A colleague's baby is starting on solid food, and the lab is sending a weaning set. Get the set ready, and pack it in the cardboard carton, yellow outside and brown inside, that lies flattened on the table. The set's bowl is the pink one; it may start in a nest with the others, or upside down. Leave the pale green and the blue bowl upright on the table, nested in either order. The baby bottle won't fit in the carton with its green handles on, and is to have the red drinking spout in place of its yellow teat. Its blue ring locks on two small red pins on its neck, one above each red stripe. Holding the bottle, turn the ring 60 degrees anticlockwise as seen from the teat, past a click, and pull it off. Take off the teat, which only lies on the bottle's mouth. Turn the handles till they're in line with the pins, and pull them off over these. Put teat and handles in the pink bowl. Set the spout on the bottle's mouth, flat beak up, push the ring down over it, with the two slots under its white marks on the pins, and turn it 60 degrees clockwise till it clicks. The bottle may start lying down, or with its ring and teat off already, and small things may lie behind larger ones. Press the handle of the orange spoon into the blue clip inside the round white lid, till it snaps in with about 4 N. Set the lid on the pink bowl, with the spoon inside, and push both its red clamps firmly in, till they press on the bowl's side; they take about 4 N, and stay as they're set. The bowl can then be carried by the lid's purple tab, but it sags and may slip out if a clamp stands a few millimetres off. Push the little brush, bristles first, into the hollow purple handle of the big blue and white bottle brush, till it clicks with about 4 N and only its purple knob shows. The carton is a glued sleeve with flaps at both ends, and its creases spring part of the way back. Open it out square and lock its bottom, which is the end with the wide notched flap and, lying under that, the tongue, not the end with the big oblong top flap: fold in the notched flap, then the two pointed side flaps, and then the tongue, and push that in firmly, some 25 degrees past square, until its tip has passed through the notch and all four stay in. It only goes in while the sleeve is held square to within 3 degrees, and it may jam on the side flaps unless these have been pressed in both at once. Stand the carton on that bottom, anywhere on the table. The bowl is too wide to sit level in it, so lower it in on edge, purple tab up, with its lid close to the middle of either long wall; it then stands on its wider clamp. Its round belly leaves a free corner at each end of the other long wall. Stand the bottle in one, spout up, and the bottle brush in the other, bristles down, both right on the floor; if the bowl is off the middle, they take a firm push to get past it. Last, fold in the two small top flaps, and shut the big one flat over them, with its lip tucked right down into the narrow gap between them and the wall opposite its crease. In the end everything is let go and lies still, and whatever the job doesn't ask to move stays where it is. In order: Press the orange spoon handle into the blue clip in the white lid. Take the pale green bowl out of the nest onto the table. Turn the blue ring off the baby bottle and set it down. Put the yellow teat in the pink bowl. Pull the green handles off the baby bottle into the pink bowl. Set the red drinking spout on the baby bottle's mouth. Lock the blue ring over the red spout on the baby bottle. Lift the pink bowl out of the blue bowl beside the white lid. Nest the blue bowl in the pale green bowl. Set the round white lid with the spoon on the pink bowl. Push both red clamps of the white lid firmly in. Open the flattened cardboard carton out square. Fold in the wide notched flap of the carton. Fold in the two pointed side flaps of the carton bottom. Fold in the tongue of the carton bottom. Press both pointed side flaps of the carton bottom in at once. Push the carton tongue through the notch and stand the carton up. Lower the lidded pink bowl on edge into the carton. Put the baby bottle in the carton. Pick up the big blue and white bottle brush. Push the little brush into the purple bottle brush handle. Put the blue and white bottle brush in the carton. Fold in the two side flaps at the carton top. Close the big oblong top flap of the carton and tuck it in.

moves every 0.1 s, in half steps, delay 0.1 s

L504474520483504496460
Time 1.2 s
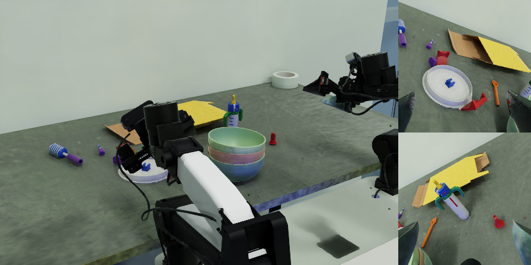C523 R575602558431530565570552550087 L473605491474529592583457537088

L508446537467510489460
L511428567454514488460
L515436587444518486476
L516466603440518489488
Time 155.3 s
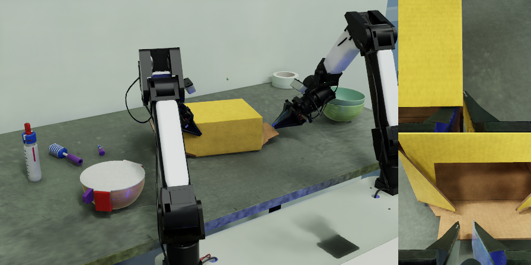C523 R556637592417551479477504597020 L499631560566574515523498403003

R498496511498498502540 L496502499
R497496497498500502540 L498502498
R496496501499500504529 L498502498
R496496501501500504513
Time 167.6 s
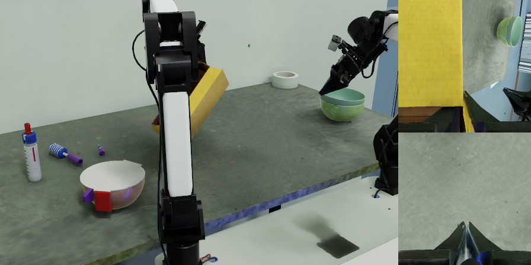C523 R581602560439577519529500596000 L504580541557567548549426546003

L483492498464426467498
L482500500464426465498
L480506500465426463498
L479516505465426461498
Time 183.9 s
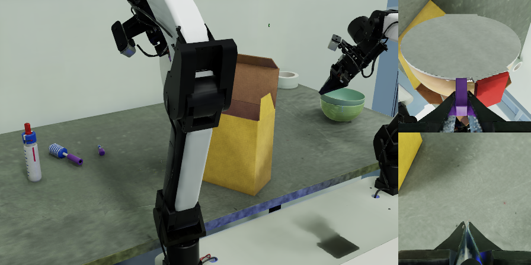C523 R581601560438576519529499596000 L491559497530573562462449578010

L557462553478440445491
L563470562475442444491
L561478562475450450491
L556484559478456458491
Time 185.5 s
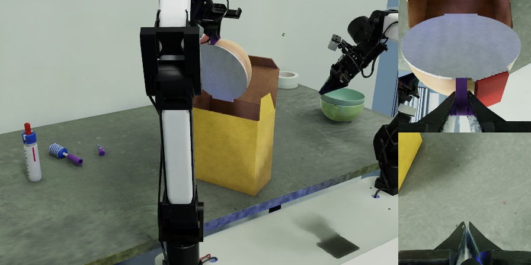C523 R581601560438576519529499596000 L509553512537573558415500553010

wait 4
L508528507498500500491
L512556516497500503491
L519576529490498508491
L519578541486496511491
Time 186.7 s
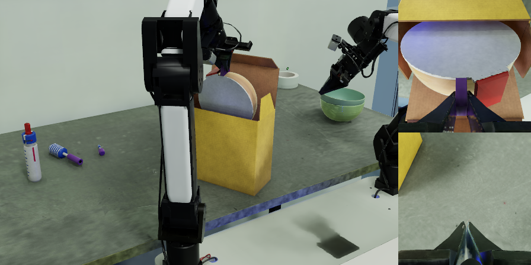C523 R581601560438576519529499596000 L516575521531583546416501555010

L504594518479496517491
L500594510479496517491
L497584503486496511491
L493574497492496508491
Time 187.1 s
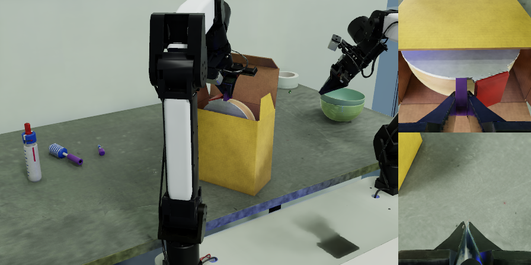C523 R581601560438576519529499596000 L518593525524591535416501555010

L493552497497496505491
L491536498
L493530497
L493532495
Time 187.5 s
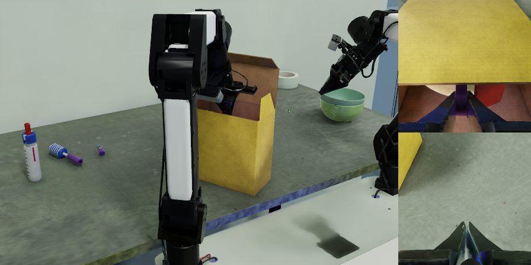C523 R581601560438576519529499596000 L518602525523591534416501554010

L492520493
L491508496
L491504496499498504514
L492506493497498505514
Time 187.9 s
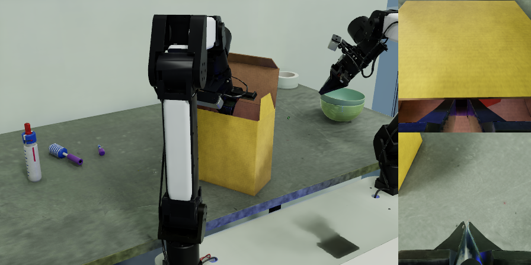C523 R581601560438576519529499596000 L518605525523591534416501554011

L492506492497498505511
L491510488493498506500
L494510489495498503500
L494508493
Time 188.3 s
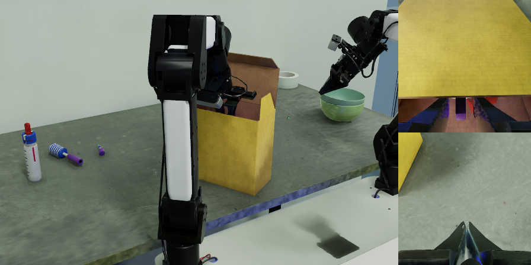C523 R581601560438576519529499596000 L518605525522591535416500554023

L497506495
L498502498
hold
hold
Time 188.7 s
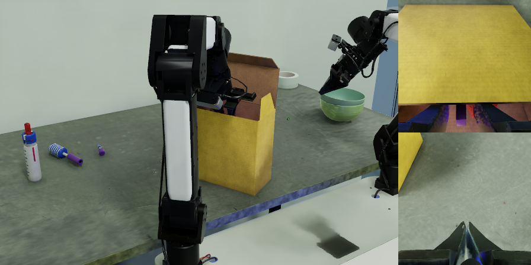C523 R581601560438576519529499596000 L517605524522592534416500554023

hold
L494466491
L488432484
L479402472500500502500
L473394463
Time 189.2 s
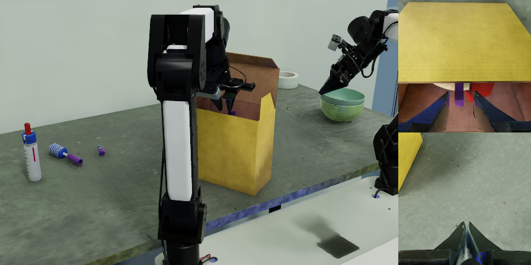C523 R581601560438576519529499596000 L516597523521591535415500553023

L432436468500508518512
L395482480503514532512
L372516493502520545506
L367524502502524549500
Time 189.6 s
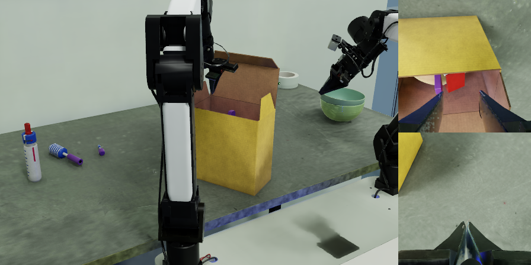C523 R581601560438576519529499596000 L501586519511593536417488555034

L368530506497528550500
L368526513493530551500
L366526515485530552500
L364526514479532552500
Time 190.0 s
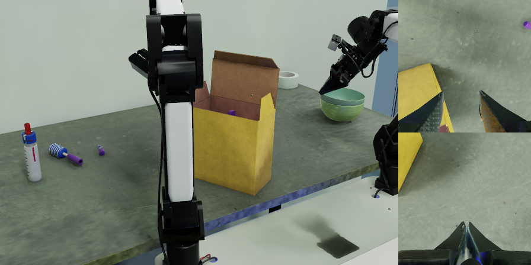C523 R581601560438576519529499596000 L476592519488594532433468567034

L364520514474532551500
L364514515472532549500
L364514515470532548500
L362514514465532547500
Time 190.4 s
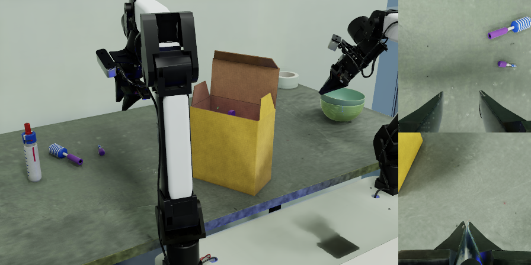C523 R581601560438576519529499596000 L451597521465592519456465583034

L360512514462530543500
L360510514460528542500
L360508514460526540500
L362506514460524540500
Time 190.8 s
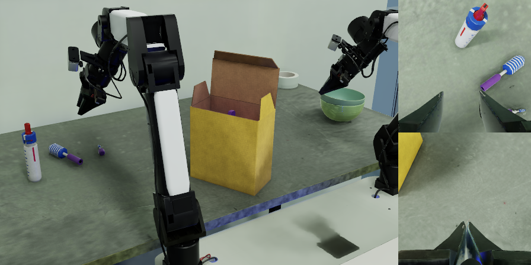C523 R581601560438576519529499596000 L424601522445583506478479595034

L376504513463520535500
L392502511466518530500
L438498507480512519500
L475496506492506510500
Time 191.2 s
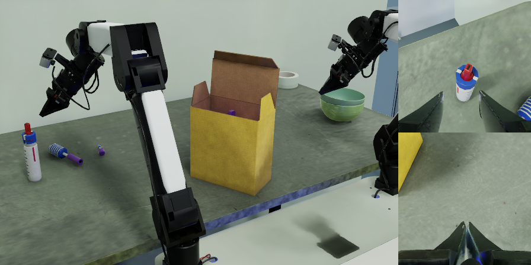C523 R581601560438576519529499596000 L403603523431572495491498600034

L493494508
L495496507
L495496505
L495496505
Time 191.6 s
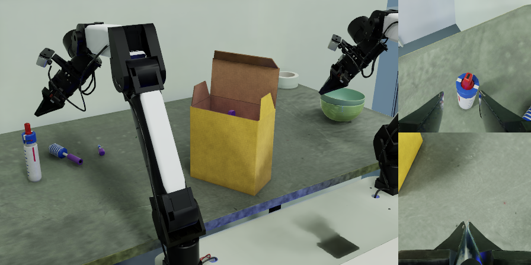C523 R581601560438576519529499596000 L402602524429571495493500600034

L497498505
hold
hold
hold
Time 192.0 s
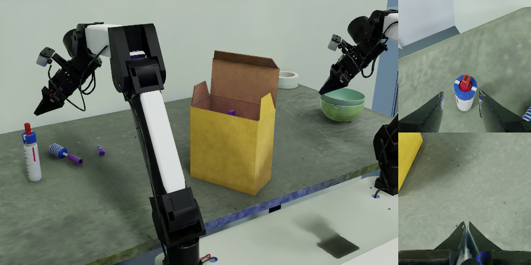C523 R581601560438576519529499596000 L401602524429570495493500600034

hold
L480520504
L461542507500498500500
L454552504
L457550499
L476528503
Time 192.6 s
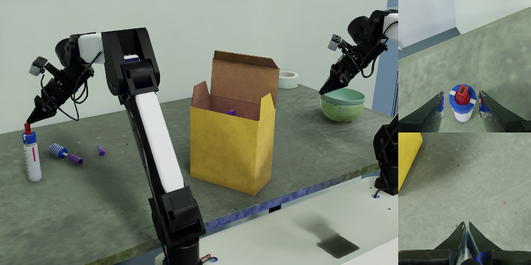C523 R581601560438576519529499596000 L394609525428569494492501600034

L495514505
L503504503502502498466
L503504503502502498466
L502504502502502498481
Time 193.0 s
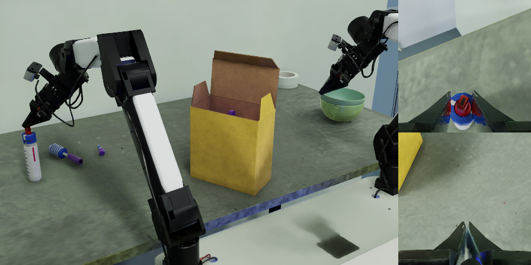C523 R581601560438576519529499596000 L392611525428569494491500600015

L502504502502502498490
L504504501502502498490
L504504501502500498490
L502504502
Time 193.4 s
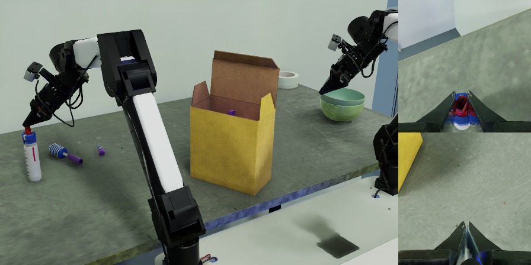C523 R581601560438576519529499596000 L392611525428569494492500600011

L502504500
L502504500
L502504502
hold
L502504500
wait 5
L512470497500502498490
L521436495499504496490
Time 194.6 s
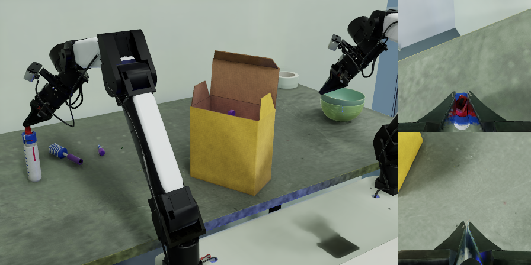C523 R581601560438576519529499596000 L392611525429570494492500600011

L562424476494514493490
L591418457492522493490
L608422460494530493490
L610428470498534492490
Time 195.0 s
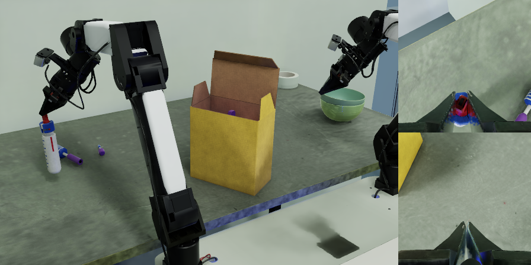C523 R581601560438576519529499596000 L407601521436577501504502600011

L613428481503540495490
L613424485506542499490
L612424488509546502490
L612424490511548502490
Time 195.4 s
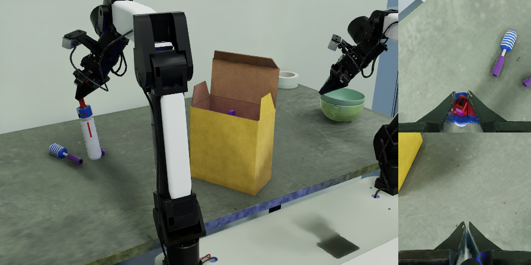C523 R581601560438576519529499596000 L432590517447582520531497595011

L610426490511550504490
L613426492513554503490
L613426492513558505490
L613426492516562507490
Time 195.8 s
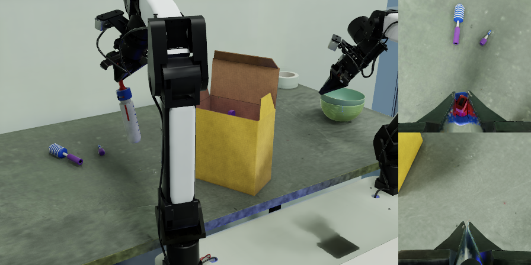C523 R581601560438576519529499596000 L456578516462582543562489578011

L614426496516568509490
L615422499519574510490
L611426512519578514490
L609430521520578518490
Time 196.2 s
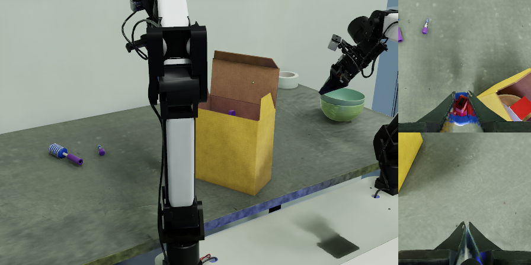C523 R581601560438576519529499596000 L480568516487578561590484540011

L601444541521578522490
L595454559520580524490
L577466573520570526490
L564476576522562524490
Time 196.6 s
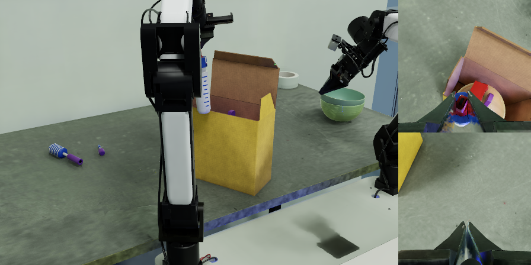C523 R581601560438576519529499596000 L500561524515574566599490488011

L532478550518534517490
L507474523517514511490
L493472508514502507490
L491474506513498503490
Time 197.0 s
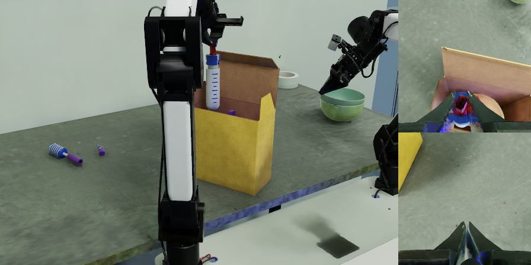C523 R581601560438576519529499596000 L507562531525573564594497467011

L492474508511498504490
L492476508511498504490
L491482506509498504490
L493492504505496503490
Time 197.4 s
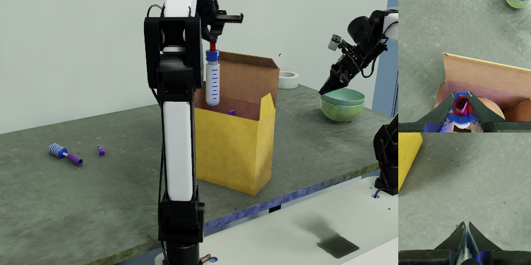C523 R581601560438576519529499596000 L507560532524571566594499466011

L495494503
L498498502
hold
hold
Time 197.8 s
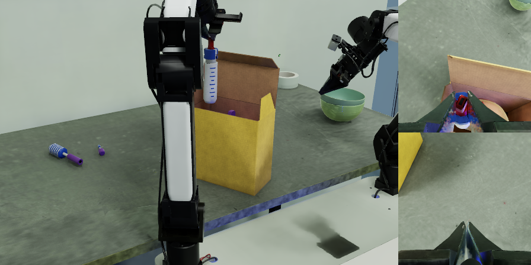C523 R581601560438576519529499596000 L506559532523570568595501468011

hold
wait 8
L502518520502502500490
L507536539504504499490
L507556543506506501490
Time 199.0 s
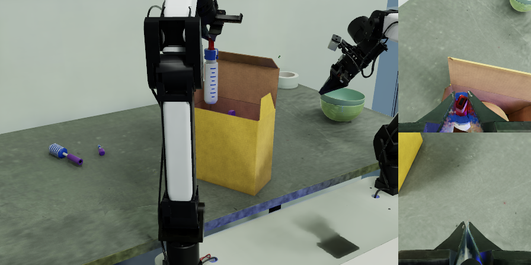C523 R581601560438576519529499596000 L506561534523570568595501468011

L507562539510506500490
L506562529512502499490
L508560525514498499490
L509562521510486500490
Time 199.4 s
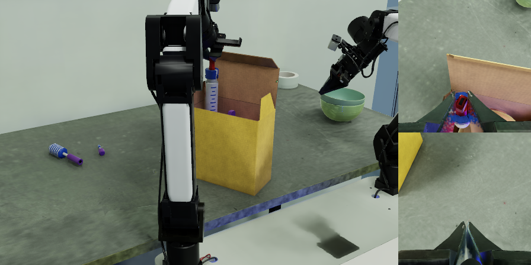C523 R581601560438576519529499596000 L507575540523568570594502466011

L507564521508476500490
L502566518504458499490
L499568515502446498490
L496566509503446497490
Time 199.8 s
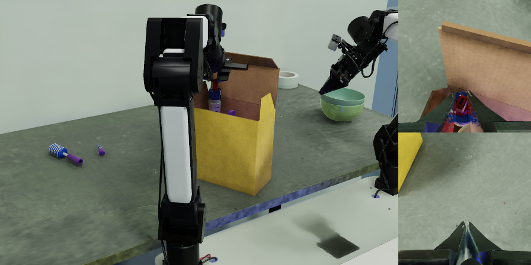C523 R581601560438576519529499596000 L509589543510566574599503483011

L493568506503450497490
L491554504505464497490
L492546502506478499490
L494534501504488499490
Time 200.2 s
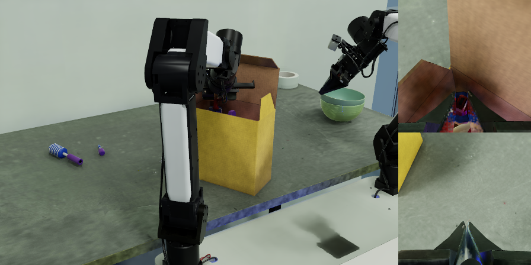C523 R581601560438576519529499596000 L509601543491565575600503509011

L496530501
L498520500
L498510498
L498504498
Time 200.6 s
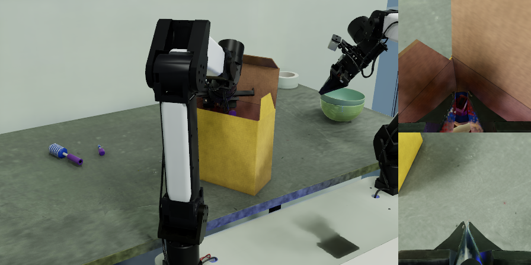C523 R581601560438576519529499596000 L509605544489564576599502513011

L498504498
L498504498
L498504498
L498504498
L498504498
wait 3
L500502498500500500514
L500502498500500500509
L498502498500500500506
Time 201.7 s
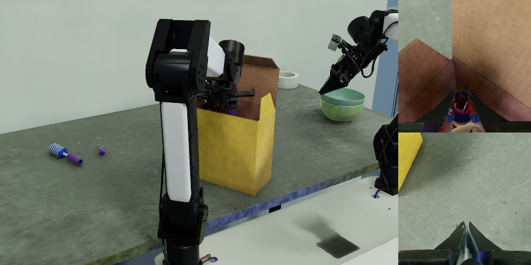C523 R581601560438576519529499596000 L509605544489563576599502513016

L497504497
L498504498
L498504498
L500472492489508498500
L503440487481518496500
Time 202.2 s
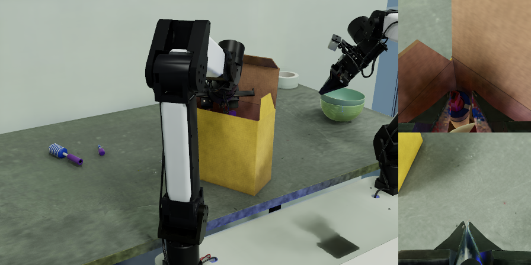C523 R581601560438576519529499596000 L509605544489564576599502513020

L505410474487540497500
L505406458494556499500
L500422433498558500500
L492436418500552500500
